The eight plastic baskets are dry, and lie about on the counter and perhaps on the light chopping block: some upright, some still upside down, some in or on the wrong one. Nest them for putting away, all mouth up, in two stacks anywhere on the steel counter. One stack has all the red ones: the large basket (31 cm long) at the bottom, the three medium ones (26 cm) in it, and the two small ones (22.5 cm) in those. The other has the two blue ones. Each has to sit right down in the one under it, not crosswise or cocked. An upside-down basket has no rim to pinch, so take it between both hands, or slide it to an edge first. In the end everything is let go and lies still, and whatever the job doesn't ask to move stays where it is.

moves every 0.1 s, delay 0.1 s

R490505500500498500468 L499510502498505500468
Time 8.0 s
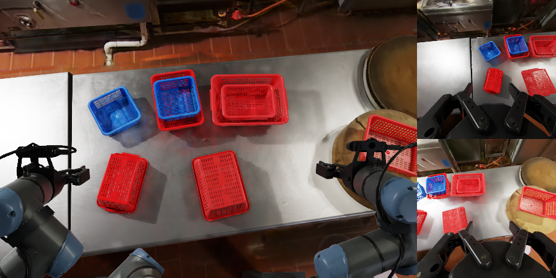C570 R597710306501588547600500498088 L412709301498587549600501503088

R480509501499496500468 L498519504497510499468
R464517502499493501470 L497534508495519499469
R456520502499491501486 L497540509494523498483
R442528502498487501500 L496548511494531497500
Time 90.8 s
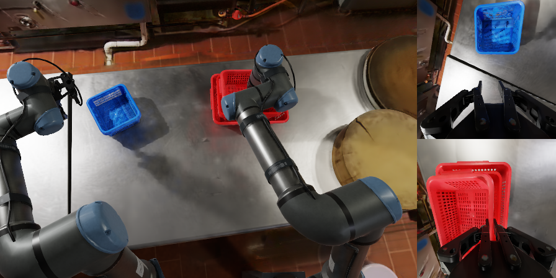C570 R553776386500600502504502400012 L377763367492599513551515415042

R500520500
R500515500
R501513499
R501508499500500500515
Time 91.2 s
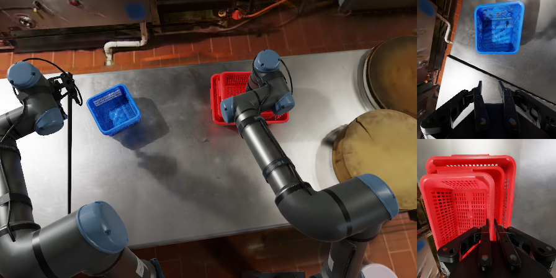C570 R552782386500600501504501400013 L377763367492599513551515415042

R501505499499500500515
R501503499499500500514
R500501500500500500506
R503491500
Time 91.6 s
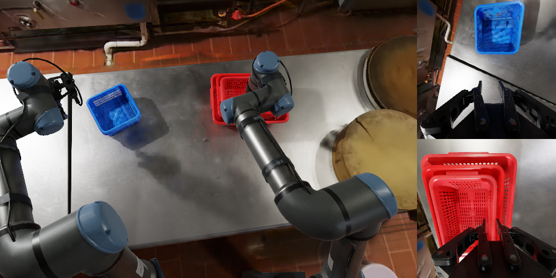C570 R553784386500600501504501400027 L377763367492599513551515415042

R506482500
R518472500
R528469501
R544465501500500500515
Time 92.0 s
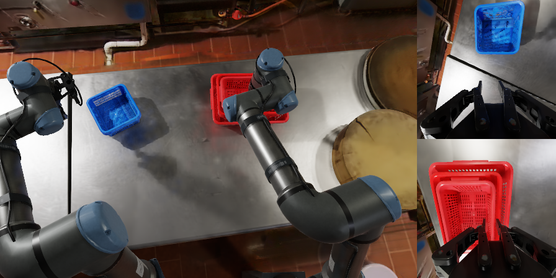C570 R558776386500600501504501400027 L377763367492599513551515415042

R552463501500500500515
R560462501500500500514
R561463501
R557466501
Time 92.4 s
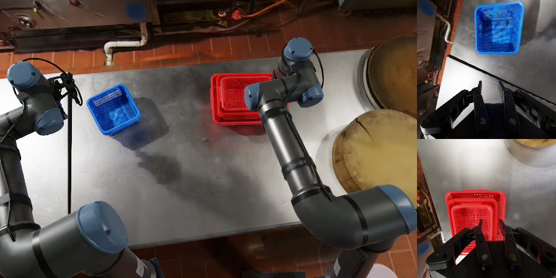C570 R578764386500600500504500400042 L377763367492599513551515415042

R552468501
R542473501
R537477501
R527483500
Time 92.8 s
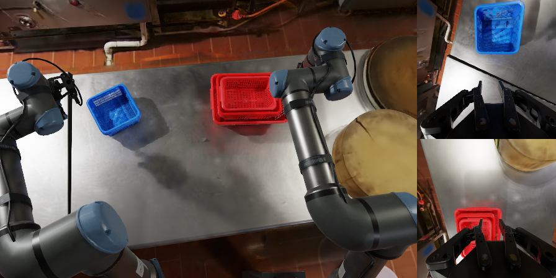C570 R595754387500600501504501400042 L377763367492599513551515415042

R522488500
R511494500
R505497500
hold
